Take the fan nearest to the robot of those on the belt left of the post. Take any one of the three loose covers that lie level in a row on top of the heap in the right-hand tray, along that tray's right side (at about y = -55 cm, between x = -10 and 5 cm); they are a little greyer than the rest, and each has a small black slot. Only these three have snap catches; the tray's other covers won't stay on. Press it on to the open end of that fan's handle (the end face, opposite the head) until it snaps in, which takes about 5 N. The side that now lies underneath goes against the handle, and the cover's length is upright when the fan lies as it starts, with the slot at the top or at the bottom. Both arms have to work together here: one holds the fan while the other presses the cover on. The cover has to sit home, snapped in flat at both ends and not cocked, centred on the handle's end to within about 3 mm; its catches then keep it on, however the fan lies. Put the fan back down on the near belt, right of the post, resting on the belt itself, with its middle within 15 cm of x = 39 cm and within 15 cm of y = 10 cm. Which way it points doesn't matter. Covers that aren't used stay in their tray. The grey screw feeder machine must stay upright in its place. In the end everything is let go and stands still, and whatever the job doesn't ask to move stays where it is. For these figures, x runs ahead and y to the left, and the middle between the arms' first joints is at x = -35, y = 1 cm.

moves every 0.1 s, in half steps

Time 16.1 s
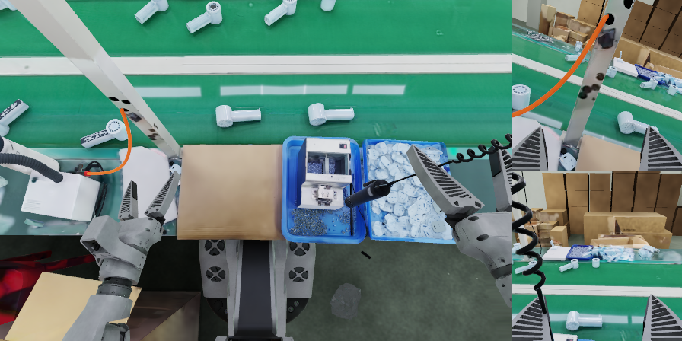C573 R579591292499534594600500501119e604619175 L436646293501540592594468512119e448602133

R508510494494502500500 L487496502502502504500
R518520489489504501500 L476490503505504510500
R537546480476504503500 L451480510508508521500e433498496
R554566470465506503500e533406428 L427474515510512531500e409498499
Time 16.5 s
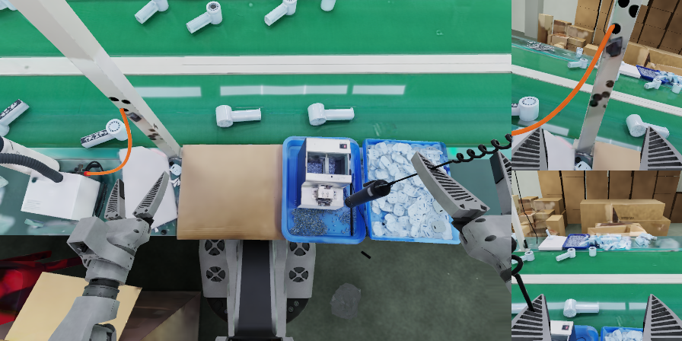C573 R585596289500544590600502499119e607613171 L426644293500537593597479509119e441602133

R569586465459504501500e533398430 L414472527510516539500
R572602465455502499500 L407474534511518542500
R572598471460498496500 L406484550506520544500
R568590478466494496500 L405494560502520545500e388530555
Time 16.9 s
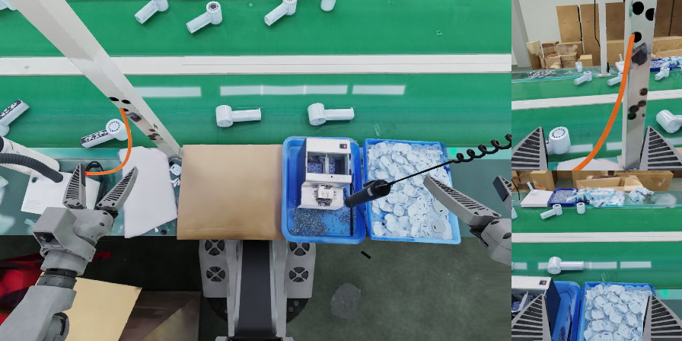C573 R599614284501567575600500498119e613598164 L406640300501533594600509496119e423606138

R556572483474494498500e517472508 L414510571498522544500
R549560488480494498500e512466495 L422520578495524544500
R542558487481494497500 L431530586489524542488
R538556488483494495500 L439538588484524539488
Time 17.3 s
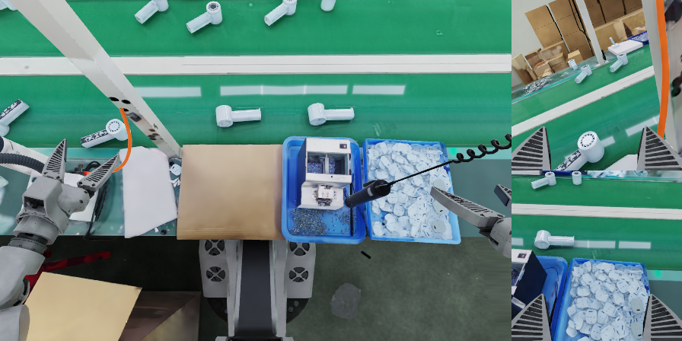C573 R610626282500576565600498502119e616593164 L390646315505540592591537479109e399608155

R535556488484492497490 L446548586481524536483
R535556488484492497490e508466494 L452552583478526534489
R535556488484492497488e510470501 L459554579473526533483
R536556492484492497493 L461552576473526533489
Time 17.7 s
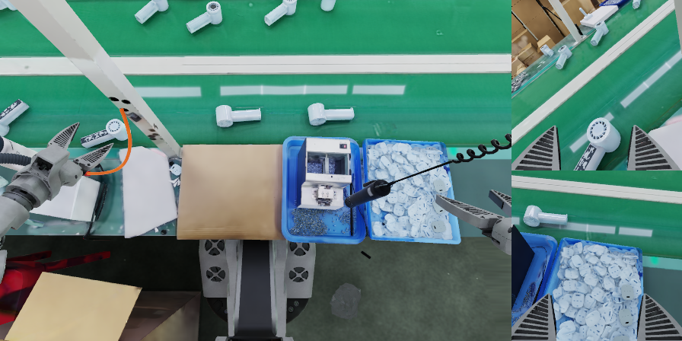C573 R618637280500582557600495508103e618588164 L382659331510557581575550456084e380601178

R538558494484492497488 L462550566471528533483
R539560492484492497492e513456504 L461542561471530533489
R545572489480490495484e519436503 L459530552473530533487
R550586483476488494488 L457518542475528531492
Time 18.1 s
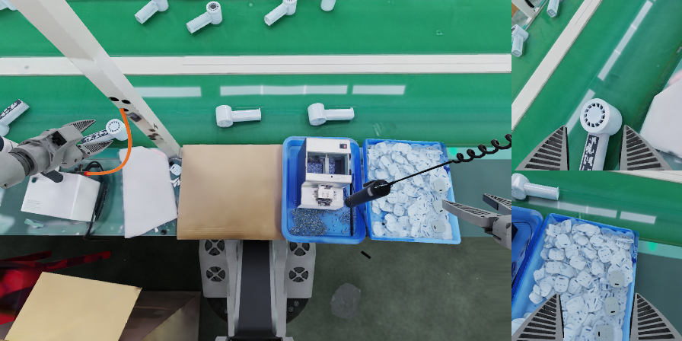C573 R628650279499588547599493514083e621581167 L377672339512577563553549431063e372587203

R548600473470490494478 L458506529476526530493
R547604469467492495484 L456490525479526529500e503464583
R532594462465496500484e525476571 L460482518482524526500e504492561
R518582457463502505493 L467474519485520519500
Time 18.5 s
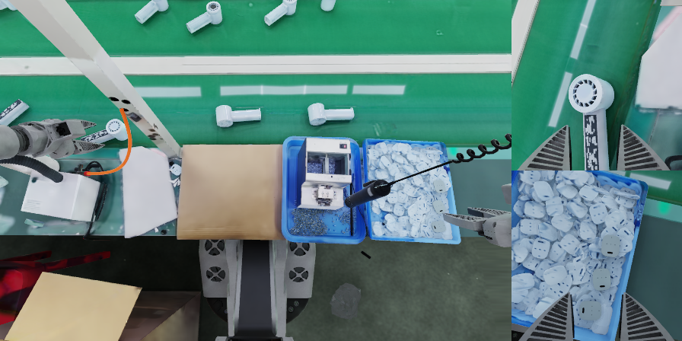C573 R636669272499597526598496519057e625576177 L370677340506589545529542414059e372580219

R506558460469504504500 L478476512491514513500
R497534470479504502500 L481474512496508510500
R496516483490502502500 L490488505497504506500
R498506493 L494494503e501510501
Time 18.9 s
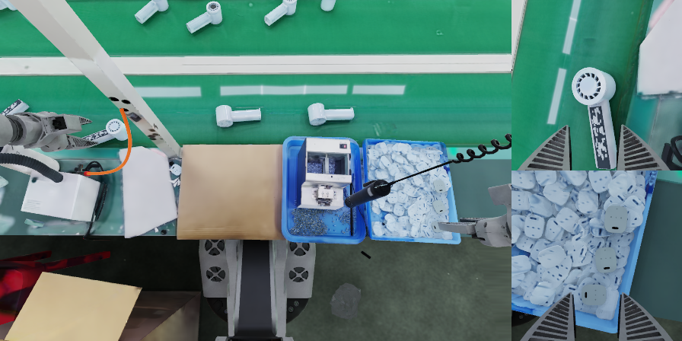C573 R636675268497599514599500517055e626575185 L367673341503591542522540411059e372579223

Le501510499
hold
L500504497
L500504497
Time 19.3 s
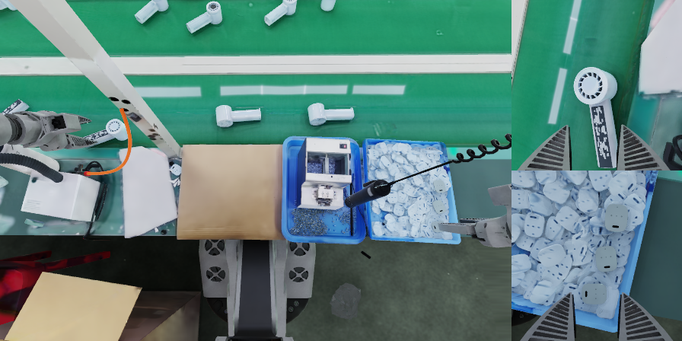C573 R636675267497599513599500517055e627575185 L367673341503591542522540411059e372580223

hold
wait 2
R499508499497500500500 L501504499500496500500
R497518497493500499500 L503508497500490500500
R496532496490500499495 L504518498500482500500
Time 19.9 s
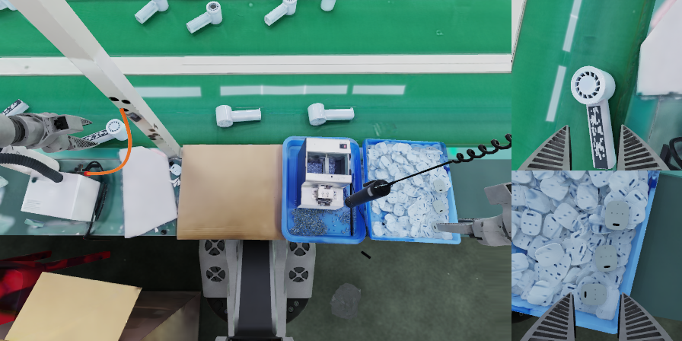C573 R636677267498599511599500517054e627575187 L367675341501591542526540412059e373581223

R491540495490500499495 L506528500501476501500
R493534499493500499500 L507540507501482501500
R496526504 L508548512500490500500
R497518506e499516504 L503538524501494499491
